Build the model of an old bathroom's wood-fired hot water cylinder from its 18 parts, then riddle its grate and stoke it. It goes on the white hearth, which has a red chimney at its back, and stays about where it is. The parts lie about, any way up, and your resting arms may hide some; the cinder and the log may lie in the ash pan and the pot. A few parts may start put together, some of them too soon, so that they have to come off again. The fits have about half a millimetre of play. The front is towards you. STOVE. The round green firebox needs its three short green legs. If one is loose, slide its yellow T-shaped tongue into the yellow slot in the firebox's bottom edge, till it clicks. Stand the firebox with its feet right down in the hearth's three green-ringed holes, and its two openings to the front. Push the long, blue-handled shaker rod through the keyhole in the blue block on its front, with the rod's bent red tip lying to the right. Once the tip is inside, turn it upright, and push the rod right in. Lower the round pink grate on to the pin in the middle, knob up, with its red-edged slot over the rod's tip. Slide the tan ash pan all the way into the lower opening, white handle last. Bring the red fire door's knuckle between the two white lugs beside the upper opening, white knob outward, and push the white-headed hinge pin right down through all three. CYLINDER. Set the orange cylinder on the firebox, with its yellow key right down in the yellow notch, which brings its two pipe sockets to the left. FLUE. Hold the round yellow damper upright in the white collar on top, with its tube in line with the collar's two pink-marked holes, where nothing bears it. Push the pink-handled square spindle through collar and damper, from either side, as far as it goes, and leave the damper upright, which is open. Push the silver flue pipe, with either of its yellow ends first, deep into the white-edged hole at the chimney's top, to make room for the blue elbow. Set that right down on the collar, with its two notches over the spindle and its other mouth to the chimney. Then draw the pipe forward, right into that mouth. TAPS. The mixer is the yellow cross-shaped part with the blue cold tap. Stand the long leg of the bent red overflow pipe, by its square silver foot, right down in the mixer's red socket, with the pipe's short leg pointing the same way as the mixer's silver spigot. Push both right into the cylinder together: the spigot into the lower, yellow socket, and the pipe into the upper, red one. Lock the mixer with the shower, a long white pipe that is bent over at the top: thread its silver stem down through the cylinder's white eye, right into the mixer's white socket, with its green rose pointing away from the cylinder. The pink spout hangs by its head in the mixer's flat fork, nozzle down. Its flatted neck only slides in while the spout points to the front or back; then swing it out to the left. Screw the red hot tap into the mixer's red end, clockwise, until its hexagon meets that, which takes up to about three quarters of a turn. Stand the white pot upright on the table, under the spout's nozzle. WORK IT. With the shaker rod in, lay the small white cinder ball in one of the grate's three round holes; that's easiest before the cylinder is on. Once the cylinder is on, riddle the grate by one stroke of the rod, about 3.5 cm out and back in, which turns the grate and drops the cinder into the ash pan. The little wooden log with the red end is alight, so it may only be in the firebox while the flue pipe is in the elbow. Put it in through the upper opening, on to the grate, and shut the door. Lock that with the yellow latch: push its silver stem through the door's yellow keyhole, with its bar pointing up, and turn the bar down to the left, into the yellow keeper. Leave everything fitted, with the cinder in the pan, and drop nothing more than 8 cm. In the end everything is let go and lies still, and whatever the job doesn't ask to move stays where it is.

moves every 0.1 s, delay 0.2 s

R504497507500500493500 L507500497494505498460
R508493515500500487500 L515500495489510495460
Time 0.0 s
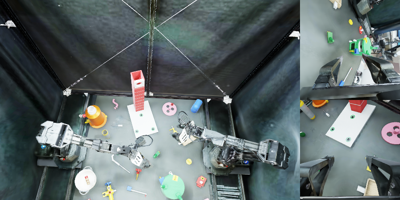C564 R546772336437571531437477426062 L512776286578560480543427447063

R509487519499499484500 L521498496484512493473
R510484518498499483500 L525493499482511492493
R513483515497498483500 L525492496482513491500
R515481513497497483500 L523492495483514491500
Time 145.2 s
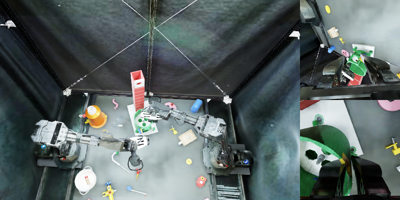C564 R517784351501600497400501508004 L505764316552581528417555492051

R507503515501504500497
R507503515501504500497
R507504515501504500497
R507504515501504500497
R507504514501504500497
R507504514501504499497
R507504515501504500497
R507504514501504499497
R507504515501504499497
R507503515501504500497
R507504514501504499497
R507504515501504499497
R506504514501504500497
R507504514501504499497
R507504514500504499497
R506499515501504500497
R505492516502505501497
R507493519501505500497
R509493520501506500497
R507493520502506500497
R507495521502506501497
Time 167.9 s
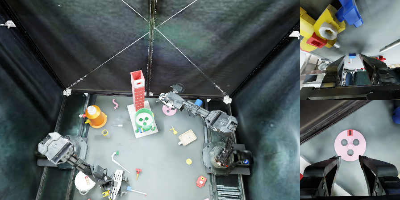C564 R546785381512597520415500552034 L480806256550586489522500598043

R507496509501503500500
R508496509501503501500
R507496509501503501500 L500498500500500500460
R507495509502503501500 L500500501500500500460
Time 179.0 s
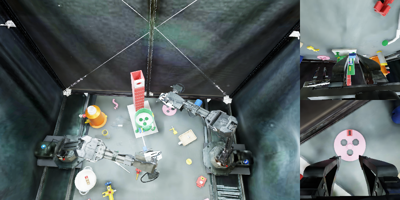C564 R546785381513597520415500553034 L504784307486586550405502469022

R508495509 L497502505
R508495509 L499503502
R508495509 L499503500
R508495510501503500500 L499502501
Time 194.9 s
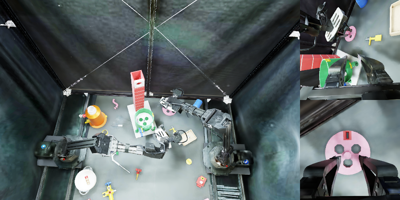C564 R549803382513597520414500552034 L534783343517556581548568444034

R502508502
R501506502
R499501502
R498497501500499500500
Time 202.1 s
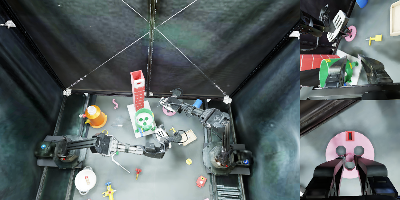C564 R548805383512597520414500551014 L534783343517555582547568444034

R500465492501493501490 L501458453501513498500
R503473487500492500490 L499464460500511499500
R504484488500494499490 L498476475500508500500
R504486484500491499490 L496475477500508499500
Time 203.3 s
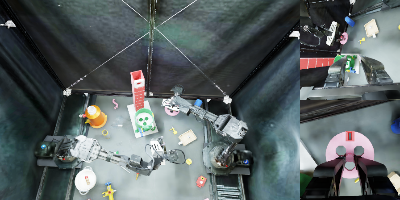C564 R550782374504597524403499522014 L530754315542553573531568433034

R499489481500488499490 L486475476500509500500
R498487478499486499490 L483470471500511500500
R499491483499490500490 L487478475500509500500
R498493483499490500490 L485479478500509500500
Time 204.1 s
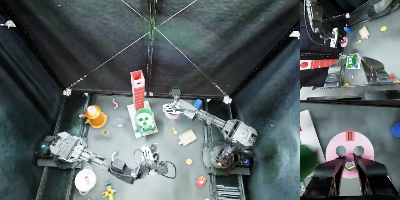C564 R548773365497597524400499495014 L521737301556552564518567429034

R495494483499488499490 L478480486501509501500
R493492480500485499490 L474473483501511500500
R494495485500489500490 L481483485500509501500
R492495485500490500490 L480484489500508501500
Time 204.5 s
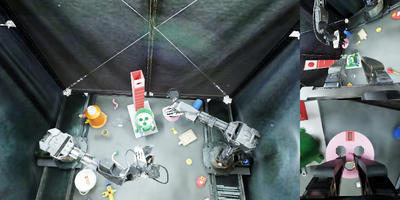C564 R547770361495597524401499484014 L515729297562552559513567427034

R491493486500488500490 L475483494500509501500
R487489483500485501490 L470477494500511501500
R489491488500490501490 L480486494500508501500
R488492489500491501490 L481490500500507502500
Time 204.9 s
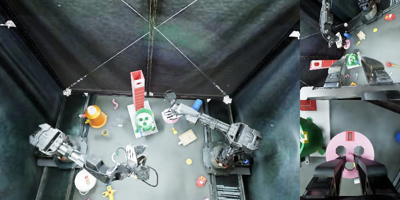C564 R544767356492597523406500467014 L506719295568551552506567426034

R487493489500488501490 L477491507500507503500
R484491486501486501490 L472486513500507502500
R487494489500490501490 L480493510500504502500
R486495489500490501490 L482498516500502503500
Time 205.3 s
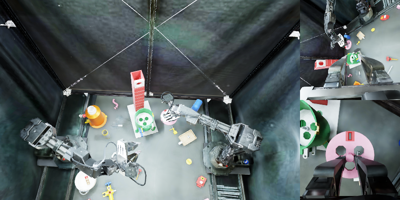C564 R541764353489597521411499455014 L497712296573552545499566425034

R485497490500488500490 L481501523499502505500
R482498488500486500490 L478499530498501505500
R486500490499490499490 L485502521499500504500
R485499492499490500490 L488508521498499506500
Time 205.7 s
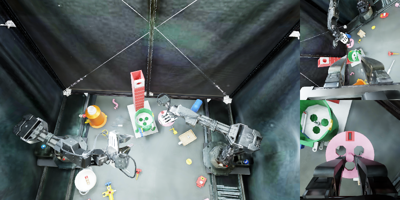C564 R536762351485597520418499443014 L489707303573553542496565424034

R483499493500488500490 L488512525497498507500
R480498492500486500490 L485512534496497508500
R485500492499490500490 L490512524497498506500
R484500493499490500490 L491516524496496507500
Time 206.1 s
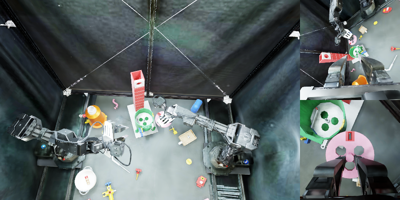C564 R533762349483597518425500434014 L484706311571557542495563423034

R481500494500488500490 L492521526494496509500
R478500494500486500490 L489523535493494510500
R483500494500490500490 L493519525495495507500
R481501496499490500490 L495521523493495507500
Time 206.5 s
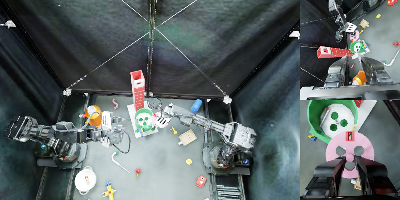C564 R527761348481597515437500422014 L479708324564564542496558419034

R477501498499487500490 L495526525490495508500
R476501498500486501490 L494527531489493509500
R474501501500485501490 L494530531487492509500
R472501504500484501490 L495531528485493508500
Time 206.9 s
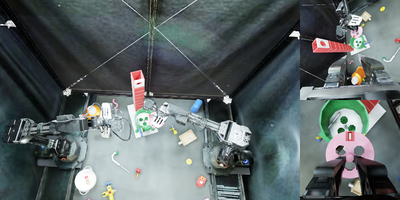C564 R520761348479597512449500414014 L475713334557572541499550414034

R475502505499487500490 L497528524487494506500
R473502509499486500490 L498530522485494505500
R468502513499483501490 L497534522482494505500
R476501511499488501490 L498528518486495504500
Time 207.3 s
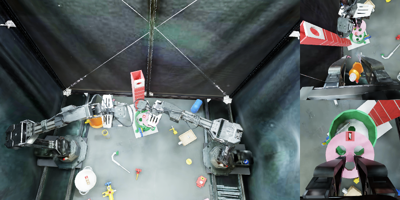C564 R511761350477597508467500406014 L471721344547581535504537407034

R481507510500492501490 L498531515484495504500
R481513509500492501490 L497537512481496504500
R486511507500494501490 L497532510484497504500
R492503503 L497532509483496502500
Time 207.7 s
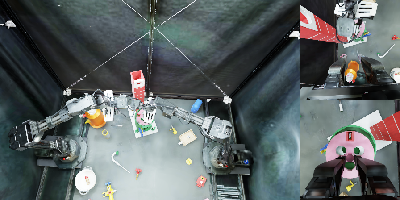C564 R503763354477597504483500402014 L469728351542588523509521403034

R497499500 L498536506479496501500
R498498499 L497538507476495500500
R498498499 L497536505476495499500
R498498499 L500527501483497499500
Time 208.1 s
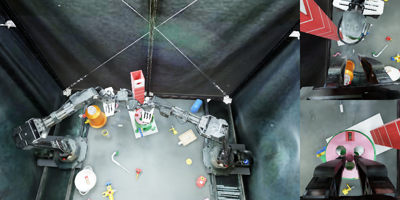C564 R501765356477597504486501401014 L467737355540591507515502401034

R498498499 L502524498484498498500
R498498499 L503523496484499497500
R498498499 L501523498483498497500
R498498498 L502520497485498497500
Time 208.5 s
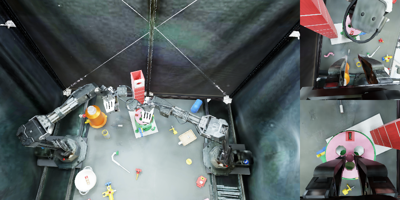C564 R501765356476597504486501401014 L467743356542590492519482403034

R498498499 L503519496486498497500
R498498499 L503518495486498497500
R499498499 L502517496486498497500
R499498499 L502514496489499498500
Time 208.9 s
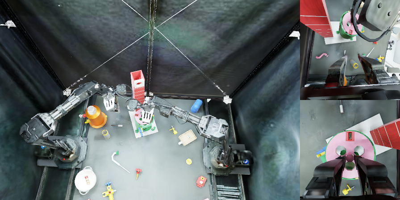C564 R501765356476597504486501401014 L466748356546587480521468408034

R498497498 L503510497494500499500
R499498499 L504506497497501499500
R498498499 L504506497497501499500
R498499499 L503506497497501499500
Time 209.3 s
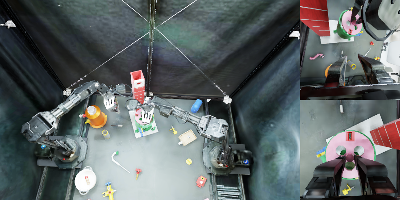C564 R501765356476597504486501401014 L466749356548584475523460411034

R498497499 L503506498
R499498499 L503507498
R498498499 L503506498
R498497499 L503507498
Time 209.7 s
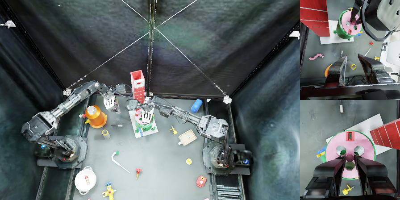C564 R501765356476597504486501401014 L467749355548584474522460411034

R499498499 L502507498
R499498499 L503507498
R498498499 L502507498
R499498499 L503507498
R499498499 L503507497
R498498499 L502507498
R499498499 L502507498
R498498498 L502507498
R499498499 L502507498
R498498498 L502507498
R499498499 L502507498
R499498499 L502506498
R498497499 L501505499
R498498498 L501502499
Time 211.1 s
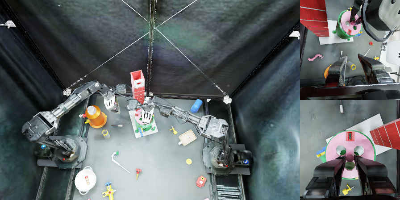C564 R501765356476597504486501401014 L467750355548583473522459412034

R498497498
R498498498
R499499499
R498498499
R498497498
R499498499
R499498499
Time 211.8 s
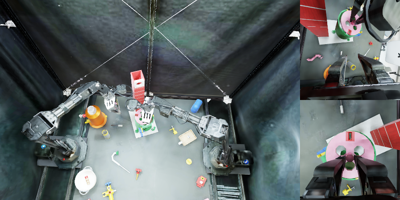C564 R501765356476597504486500401014 L467751355548583472522458412034

R499498499
R499498499
R500498499
R499498500
R499498499
R504501500499498501490
R508503501499496501490
R508512501
R505517501499499500490
R502516499
R502516499
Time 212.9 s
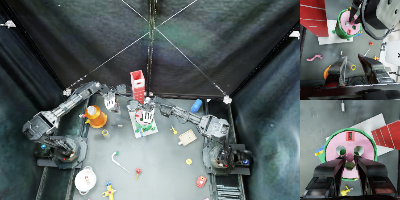C564 R502768356475597502490499401014 L467751355548583472521458412034

R502517499
R503517499
R503516499
R502514499
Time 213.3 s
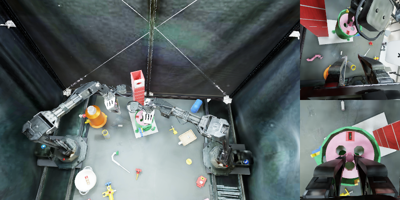C564 R502772356475597502491500400014 L467751355548583472521458412034

R503514499
R503512499
R502507499
R500501499500501499490
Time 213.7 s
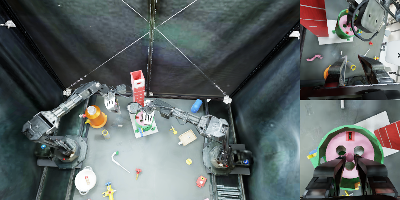C564 R502775356474597502491500400014 L467751355548583472521458412034

hold
hold
R499501498
R499500498
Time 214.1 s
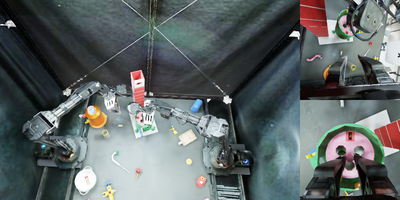C564 R503776356475597502491500400014 L467751355548583472521458412034

hold
hold
hold
hold
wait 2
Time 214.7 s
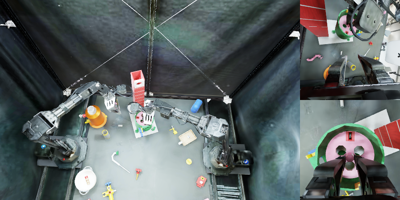C564 R503776356475597502490500400014 L467751355548583472521458412034

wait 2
R500504499
R501507499
R501511499
R502515498
R502515497
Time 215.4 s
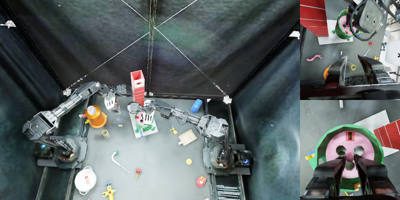C564 R502776356475597503490500401014 L467751355548583472521458412034

R503513497
R503514496
R503516497
R503517497
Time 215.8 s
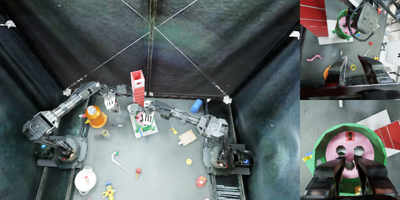C564 R502778356474596503489500401014 L467751355548583472521458412034

R504521497498499497490
R503517497498499497490
R503514499499499498490
R503506500
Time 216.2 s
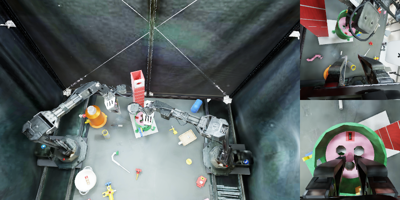C564 R502779356473596503489500401014 L467751355548583472521458412034

R502503499
R503503499
R502503499
R502503499
R503503500
R503503500
R502503499
R502502499
R502502499
R502503499
R502503499
R502503499
R501501499 L502505487505500499500
R500499500 L503510472509500499500
R499498500 L505513462512500498500
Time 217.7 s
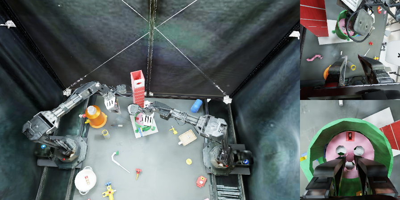C564 R502781356474597502490500401014 L467751355548583473522458412034

R499498500 L504508470509501498500
R498498500500500501514 L508507473510501498500
R498498500500500501507 L512508471512500498500
R498497500 L517508464514501498500
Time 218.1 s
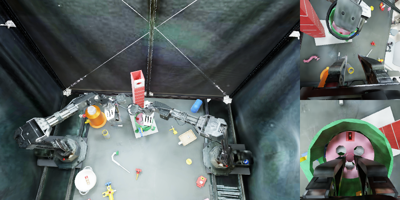C564 R502781356475597502490499401015 L469755345550585482521468408034

R501488501 L521507463514501497500
R503478502500500502500 L524504467515501497500
R504473502 L524503473514501497500
R508467502501503502517 L527502475513502497500
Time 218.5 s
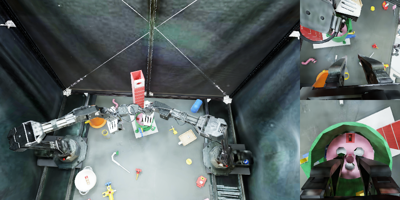C564 R502781356475597502490499401021 L474757333553585495522481404034

R511462502501506501517 L531501478513502497500
R512466502500506500510 L530501481512502498500
R518472501499509499500 L534499482513502497500
R524478499498513497500 L538498482513501497500
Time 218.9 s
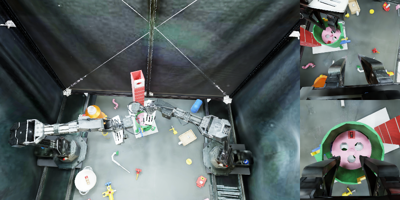C564 R504772355475597502487499401037 L483759323556583507522493403034

R527482498498514497500 L539498483513502497500
R532491496498513496500 L540500484513502497500
R534495494498514496500 L542499487513502496500
R535498494498514496500 L543500486513502497500
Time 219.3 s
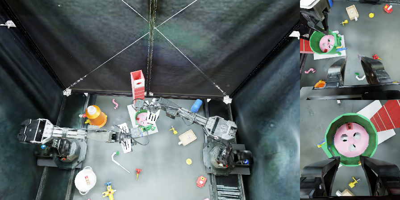C564 R511765353478598503473497404038 L494760317557580518523505403034

R537502494498514497500 L544500487513502497500
R540507492498514496500 L544502488513502497500
R542510492498514496500 L544502489512502496500
R541513491498513496500 L544504492512501496500
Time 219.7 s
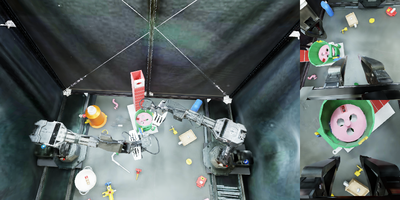C564 R523764349483598504457496410038 L508763312559576528523518404034

R541516492498512496500 L544504493511501496500
R541518492498513496500 L544504493511501496500
R540520491498513496500 L544505495511501496500
R540521492498512497500 L543506496511501496500
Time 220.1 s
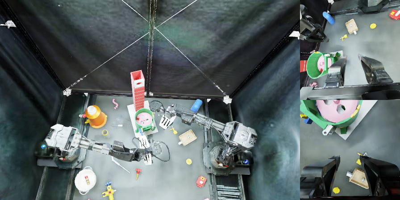C564 R536768345487599504444496417038 L522767310561570537523529407034

R540522491498511496500 L543507497510501496500
R527516495498508497500 L529501496506501497500
R527518494498508497500 L528501497506501496500
R532521493498510496500 L533502499507501495500
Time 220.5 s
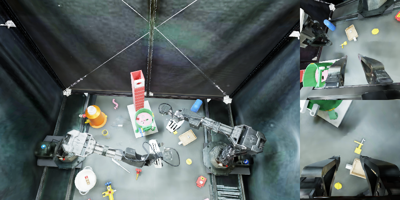C564 R548774341490599503433496426038 L535773309562565545523539411034

R538525491498511496500 L538508499509501496500
R539526491498511496500 L539508502509501496500
R538527491498511496500 L538508505509500496500
R536526491497511495500 L536507505508500496500
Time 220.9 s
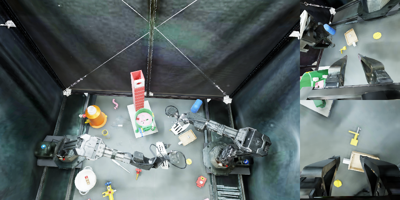C564 R557780338492600502425496434038 L546779309563560550524546414034

R527520494498508496500 L526501506506500497500
R524518495498507496500 L515493503504501497500
R522517495498506496500 L508486503502500496500
R521517494498506497500 L505484503501500496500
